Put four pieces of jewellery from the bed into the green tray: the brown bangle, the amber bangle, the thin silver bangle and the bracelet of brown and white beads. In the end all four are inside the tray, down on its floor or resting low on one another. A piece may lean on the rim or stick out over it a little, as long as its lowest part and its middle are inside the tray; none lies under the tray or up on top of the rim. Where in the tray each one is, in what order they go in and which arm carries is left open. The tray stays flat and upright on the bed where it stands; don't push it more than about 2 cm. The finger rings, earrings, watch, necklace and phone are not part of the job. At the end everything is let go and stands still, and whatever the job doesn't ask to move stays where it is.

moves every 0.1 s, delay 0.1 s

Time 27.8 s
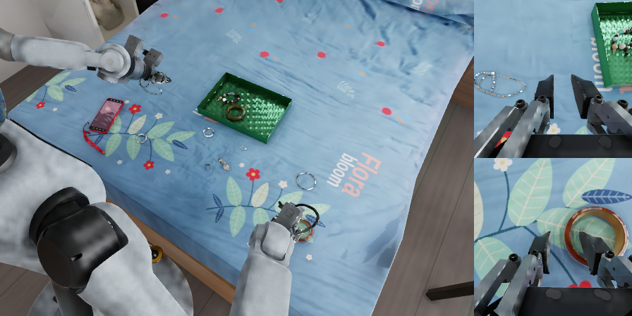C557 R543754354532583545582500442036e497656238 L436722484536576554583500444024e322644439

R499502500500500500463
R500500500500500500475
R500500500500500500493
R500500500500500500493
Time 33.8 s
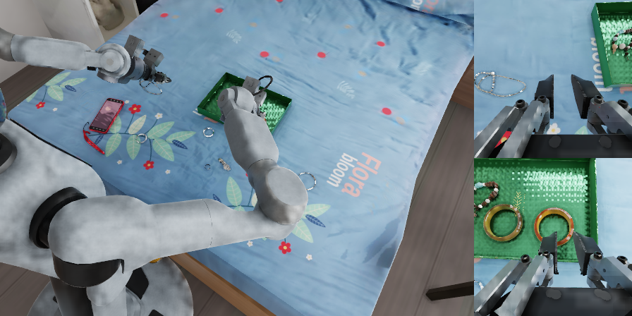C557 R522734442528583548587499451021e519656317 L436722484536576554583500444024e322644439

R523501442501502500505
R525506441500503500505
R524511442500503500506e506485448
R524514442500503500500
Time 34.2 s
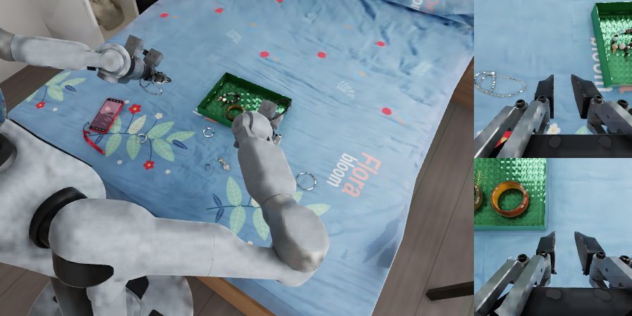C557 R533735418530583548585500447026e523651295 L436722484536576554583500444024e322644439

R524518442499503500500
R523520444499503501500
R518521454499503501500
R516520462500503500500
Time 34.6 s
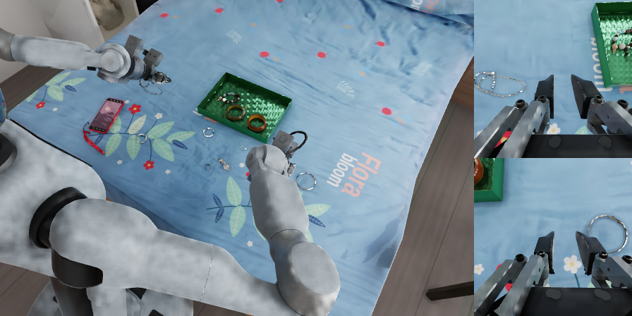C557 R543743396532583545582499443028e523646278 L436722484536576554583500444024e322644439

R508514476
R506510483
R501504494
R500502498
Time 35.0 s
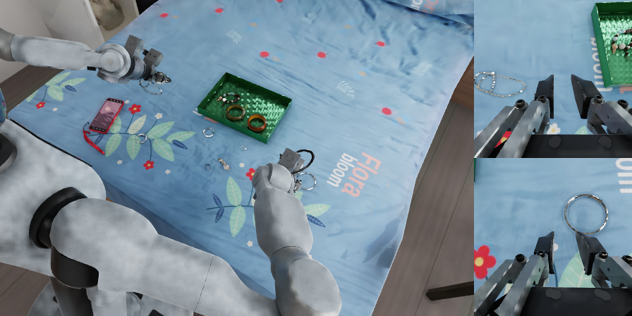C557 R545746389532583545582500442028e522645273 L436722484536576554583500444024e322644439

hold
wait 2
R502502502
R504503504
R508507509
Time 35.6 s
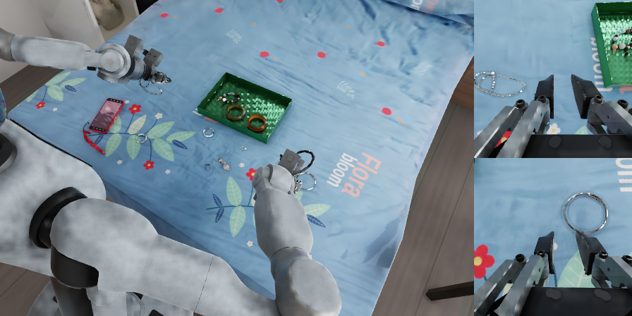C557 R546747390532583546582500442028e522646274 L436722484536576554583500444024e322644439

R511510513
R512512512
R511513510
R509512507
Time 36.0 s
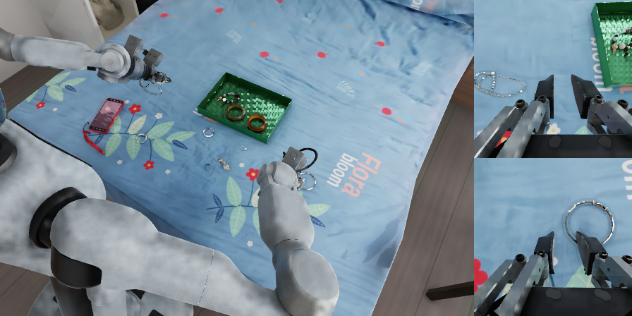C557 R549751395532583546582500442028e522648278 L436722484536576554583500444024e322644439

R507511506
R506509504
R505508504
R503506503
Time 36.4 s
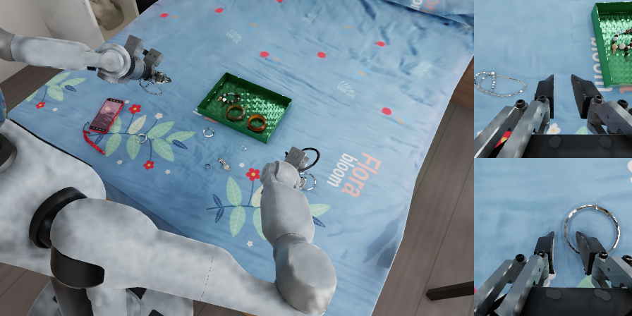C557 R551755397532583546582500442028e523650281 L436722484536576554583500444024e322644439

R503504501
R501503499499500500472
R500503498499500500472
R501503498499500500481
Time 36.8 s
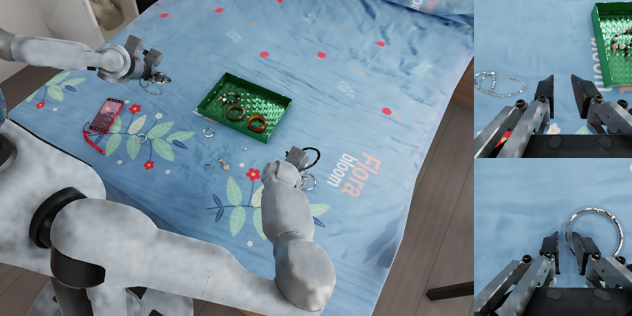C557 R551755398532583546582500442003e523651282 L436722484536576554583500444024e322644439

R501502499
R501502498
R501502498
R500495499
R500488499
R497472504
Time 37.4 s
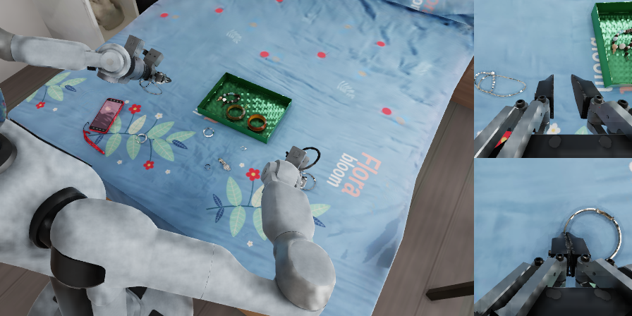C557 R551755397532584544582499442003e523650282 L436722484536576554583500444024e322644439

R495458511
R495461515
R495473513
R496487507
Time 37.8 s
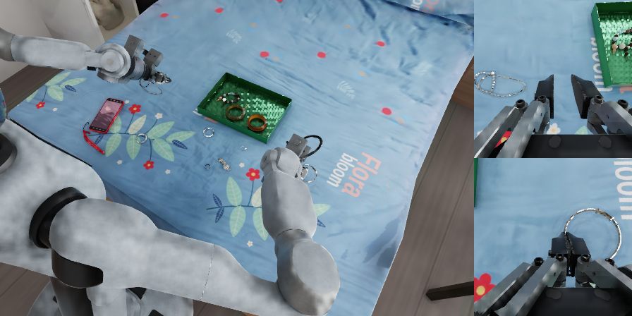C557 R550743400532584544582499442003e523647281 L436722484536576554583500444024e322644439

R498493504
R499495503
R499496503
R500496503
R500496503
R500497502
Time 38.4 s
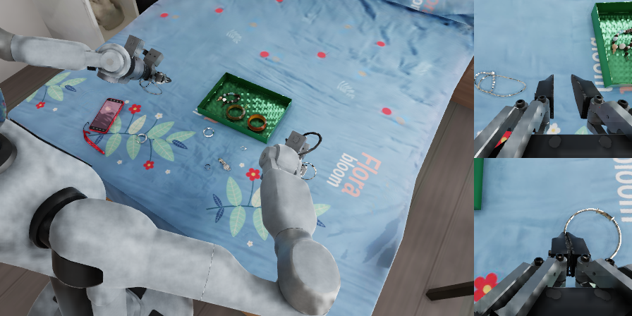C557 R550742400532583545582499442003e523647281 L436722484536576554583500444024e322644439

R499498501
hold
hold
hold
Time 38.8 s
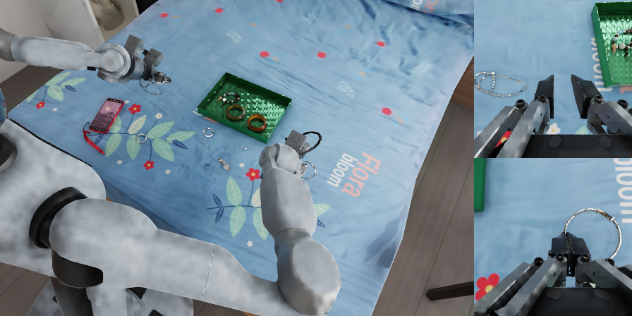C557 R550741401532583545582499442003e523647282 L436722484536576554583500444024e322644439

hold
R498497506
R494495512500498500497
R485491530500497500497
R481488541500497500497
R473486556501496500497
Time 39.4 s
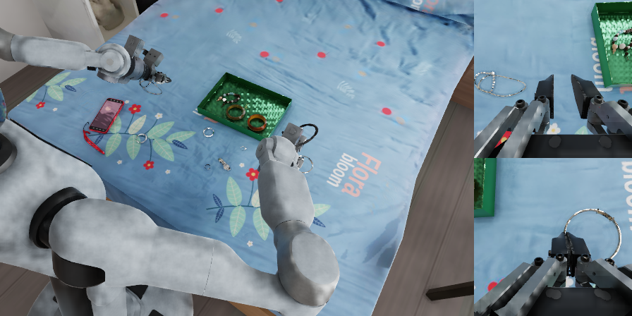C557 R544738411531583546584500445003e524648290 L436722484536576554583500444024e322644439

R473488560500496500497
R470491564500495500497
R473492564500496500497
R473496563500497500497e488500561
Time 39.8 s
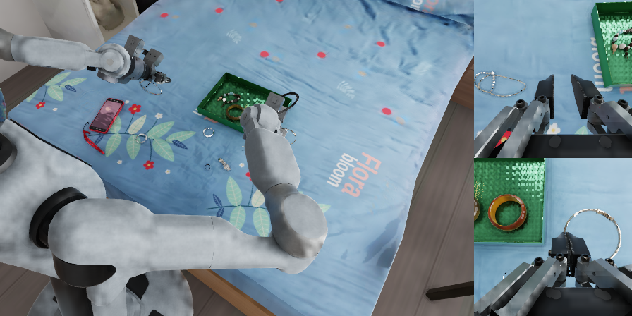C557 R532734436527584548587500451003e522651311 L436722484536576554583500444024e322644439

R473498563500497500497e484497562
R474503562500496499497
R475508561500496499497
R477515556
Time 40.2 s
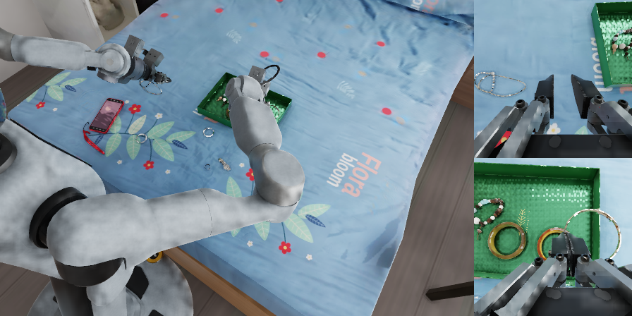C557 R519734463524583551590501457003e514652335 L436722484536576554583500444024e322644439

R480520552499498499497
R487529538e466502544
R495535526e468504534
R503534512
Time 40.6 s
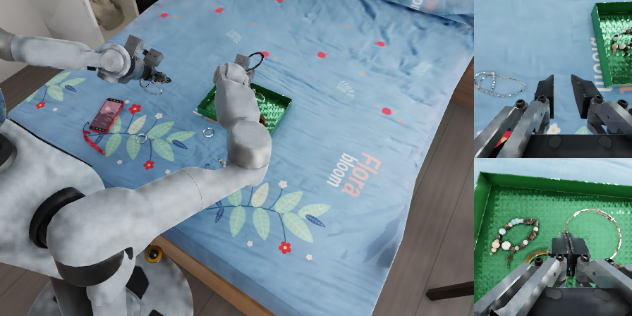C557 R511743480522583551591501459003e502655353 L436722484536576554583500444024e322644439

R504530505
R504523500
R504515499
R502507500500500500515
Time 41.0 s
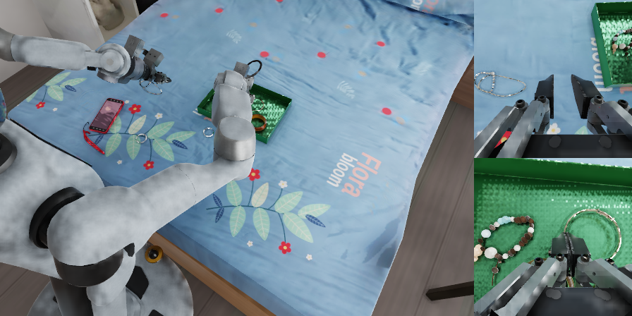C557 R511752482523583550591500458003e496658357 L436722484536576554583500444024e322644439

R501504499500500500515
R501503499500500499512
R501503499e500495503
R500502499e500495503
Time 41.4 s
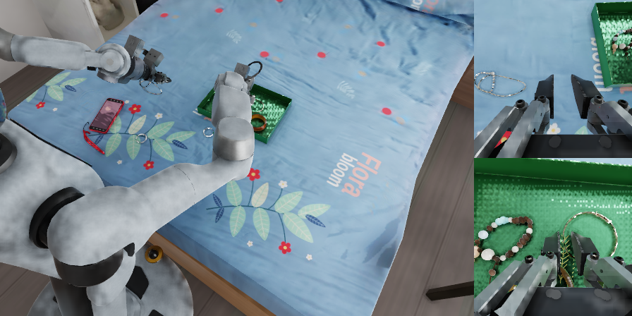C557 R511753482523583551591501458017e495658358 L436722484536576554583500444024e322644439

hold
hold
hold
R499494498
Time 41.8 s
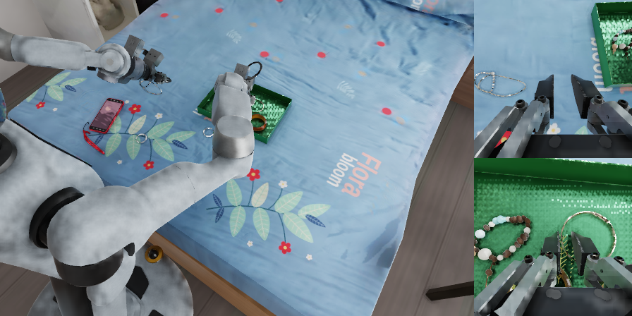C557 R512752482524583551591500458017e497656357 L436722484536576554583500444024e322644439

R499487497
R496471488
R492459479
R482456465
